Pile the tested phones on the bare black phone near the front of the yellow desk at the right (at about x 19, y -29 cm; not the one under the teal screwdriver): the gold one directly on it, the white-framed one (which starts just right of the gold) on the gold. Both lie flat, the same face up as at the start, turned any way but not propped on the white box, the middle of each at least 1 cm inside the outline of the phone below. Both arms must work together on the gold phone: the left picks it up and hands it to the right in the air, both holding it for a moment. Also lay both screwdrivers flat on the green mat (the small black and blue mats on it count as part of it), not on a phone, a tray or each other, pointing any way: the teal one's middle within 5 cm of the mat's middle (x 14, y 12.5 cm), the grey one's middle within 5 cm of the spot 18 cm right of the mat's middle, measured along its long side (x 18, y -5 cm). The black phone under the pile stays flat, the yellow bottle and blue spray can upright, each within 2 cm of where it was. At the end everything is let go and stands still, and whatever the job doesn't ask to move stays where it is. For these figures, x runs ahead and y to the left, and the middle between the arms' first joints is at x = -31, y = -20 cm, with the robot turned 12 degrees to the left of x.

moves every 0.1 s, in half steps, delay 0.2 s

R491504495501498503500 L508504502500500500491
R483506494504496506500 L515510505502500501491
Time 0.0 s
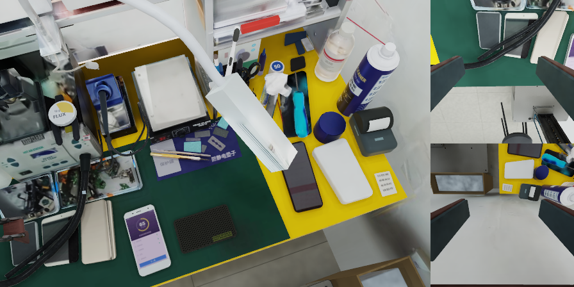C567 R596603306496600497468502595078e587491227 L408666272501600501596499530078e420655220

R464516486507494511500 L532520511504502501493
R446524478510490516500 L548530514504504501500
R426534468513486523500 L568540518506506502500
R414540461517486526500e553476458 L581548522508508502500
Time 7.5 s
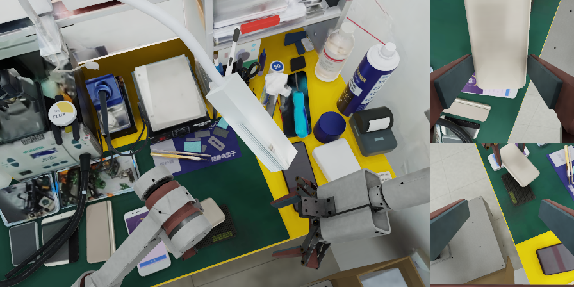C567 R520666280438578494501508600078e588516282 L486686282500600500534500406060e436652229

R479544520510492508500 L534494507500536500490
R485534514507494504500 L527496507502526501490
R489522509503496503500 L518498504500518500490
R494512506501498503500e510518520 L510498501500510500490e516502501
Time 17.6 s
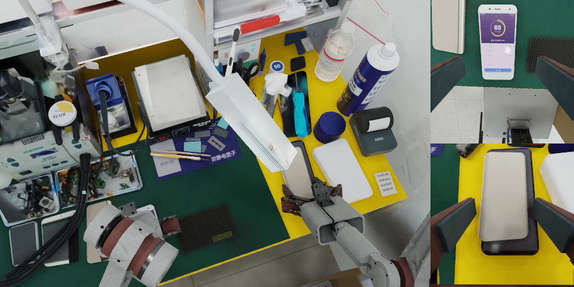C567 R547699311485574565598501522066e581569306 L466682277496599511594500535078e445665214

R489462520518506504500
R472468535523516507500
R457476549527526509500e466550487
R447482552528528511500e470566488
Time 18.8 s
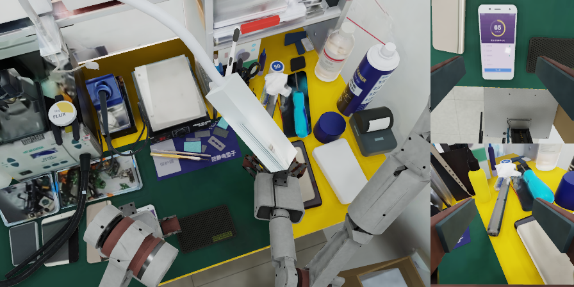C567 R531687332506542590599511489066e569589300 L466682277496599511594500535078e445665214

hold
R498504506498502499470
R498508512499506497470
R496516526499512496480
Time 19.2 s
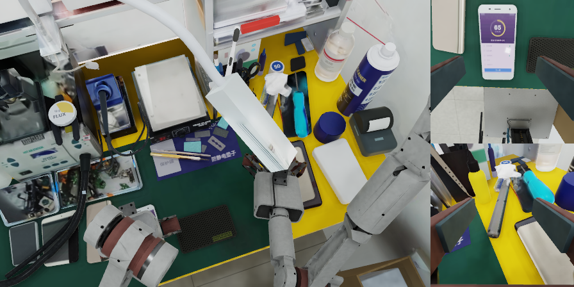C567 R531688332506543590599511488057e569590299 L466682277496599511594500535078e445665214

R493524535497516495500e513546504
R493526535497516497500e516552503
R497534528496516499500
R498526518499510497500
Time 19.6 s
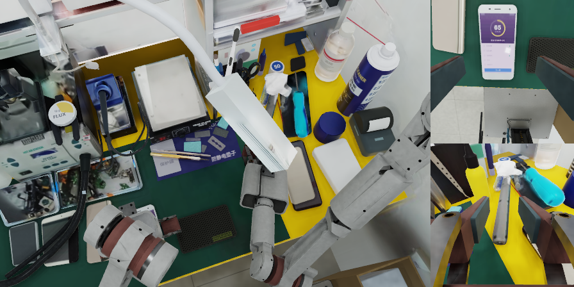C567 R530693339518544588597507476036e569596299 L466682277496599511594500535078e445665214

R498522512
R498518506e513534500
R499514502e516534503
R503512499
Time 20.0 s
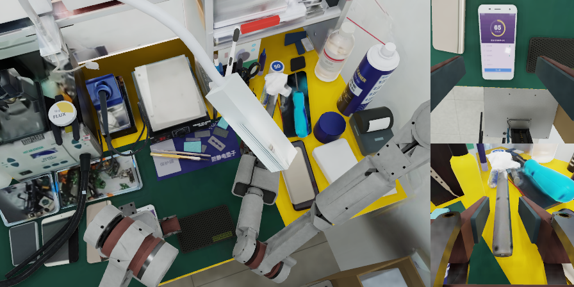C567 R528697341521544587596506474036e570602298 L466682277496599511594500535078e445665214

R503504499
hold
hold
R499500502500502500474
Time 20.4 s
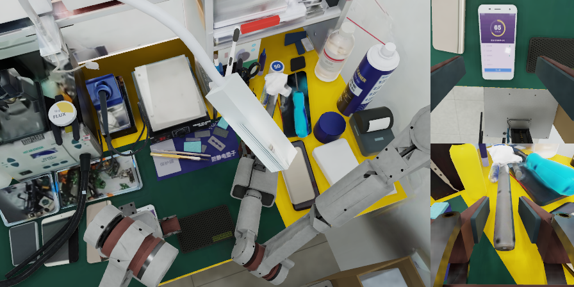C567 R529699341521545587596506474036e571605298 L466682277496599511594500535078e445665214

R500500500498502499474
R500500500500500500483
R500500500500500500489
R500500500500500500489
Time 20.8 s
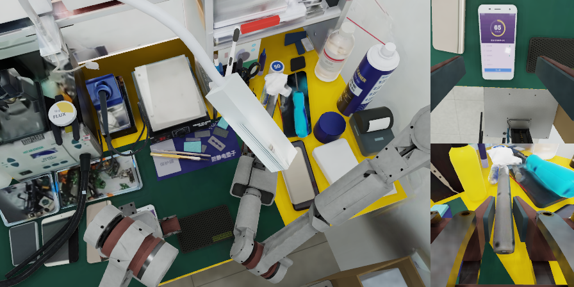C567 R529698341522544587596506473021e571605298 L466682277496599511594500535078e445665214

R500500500500500500489
R498492493
R495484488
R490484467
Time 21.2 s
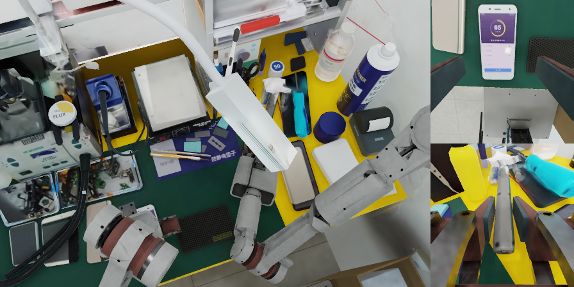C567 R529698341522545587596506473021e571605298 L466682277496599511594500535078e445665214

R485486449e493520489
R481486431499494502490e497526491 Le477496505
R482488419499488502490 Le473494506
R494488429504470506490 L496498501
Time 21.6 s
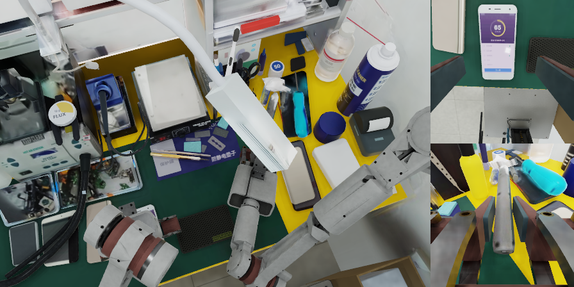C567 R527694331521544587596506474021e571605297 L467682277496599510594500535078e444665214

R505490441507456511490
R502490450506446508490e545494529
R486488458506438506490e543486529
R476492465507438504490 Le479494506
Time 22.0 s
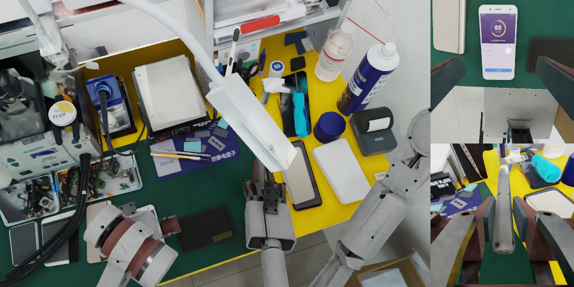C567 R523691315483541590598514512021e573603299 L466682277496599511594500535078e442664215

R462488473510438503490 Le477494505
R457488476510436501490 L498506499
R459492478508436501490 L501514498498500499500
R461500483506438496490e522436518 L501532490492500498500
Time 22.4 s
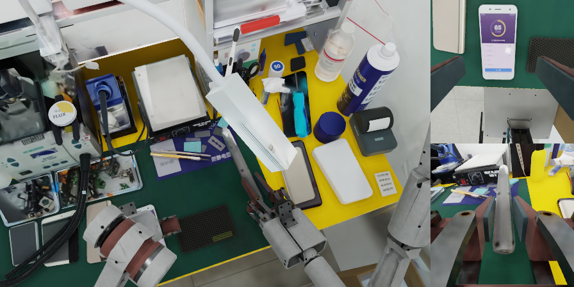C567 R515689308445535576583515553021e578596303 L466682277496599511594500535078e440664215

R464506486505438491490e520430515 L498544487489500496500
R471512493504442489490 L497554484487500496500
R470514495505446485490 L499562483487500496500
R476514496504456487490 L500554487492500498500e475508479
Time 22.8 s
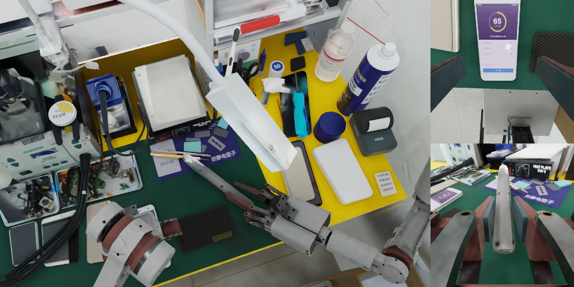C567 R507692303417539539546510588021e579581305 L466692275499600503594500534078e438666212

R481512500503464490490 L499542491496500499500e474506483
R487518500502476492490e508488502 L497532495
R493520502501488496490e512506508 L501526498
R497516501 L501518498
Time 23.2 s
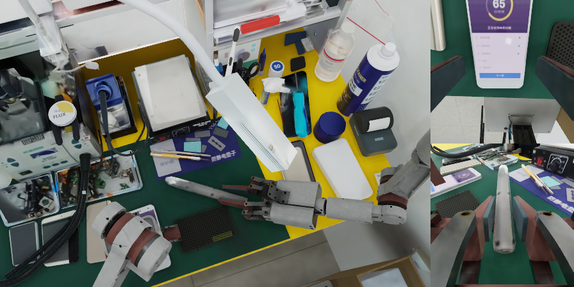C567 R503695302412544519524506597022e579574305 L466701274500600501594500534078e436668208

R500514500 L499514496
R501508498 L501508498
hold
hold
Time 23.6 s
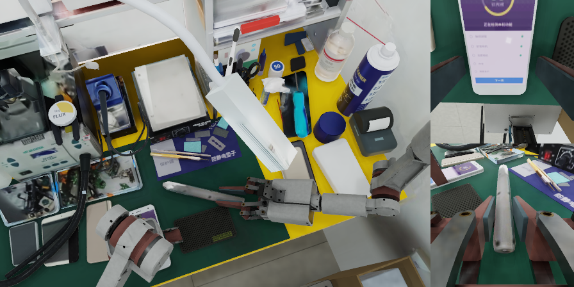C567 R502698302412545518523506597022e579575305 L466703274500600500594500534078e436669207

hold
R500500500500498500540 L501500498498500499478
R500500500500500500540 L500500500498500499478
R499500502500500500540 L500500500500498500485
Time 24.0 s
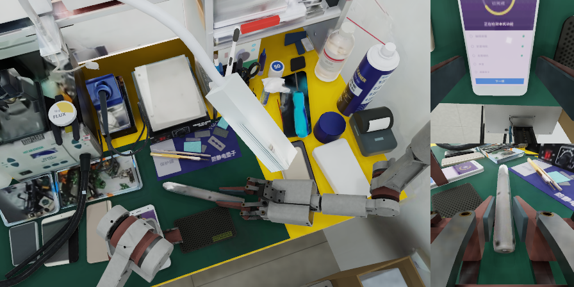C567 R502698302412544517523506597040e579576305 L466704273500600500594500534069e435669206

R500500500500498500529 L500500500500500500490
R500500500500500500515 L500500500500500500490
R500502500500500500507 L500500500500500500490
hold
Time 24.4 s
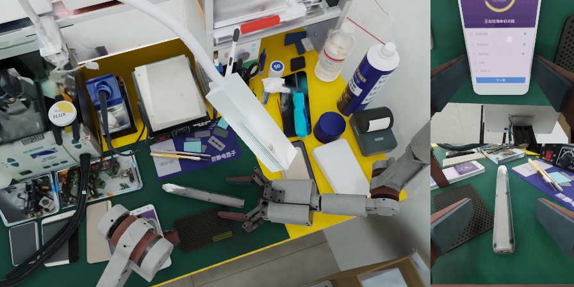C567 R502698302412544517522506597076e579576305 L466704273500600500594500534067e435668207

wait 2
R500496500 L501490498
R500492500 L501480498
R500484500 L503462497
R500474500 L506444496
